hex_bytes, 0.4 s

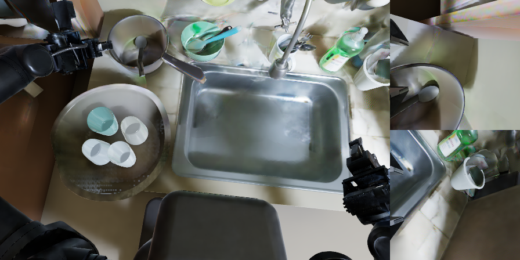R 486 696 138, 45 62 64, 65 26 -71, 54. L -297 745 495, 20 76 62, 97 -24 -1, 54. Camera 985, 2 96 27, 100 -2 0

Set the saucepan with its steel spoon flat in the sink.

8008008008008008007E88198098417F27F28137EA
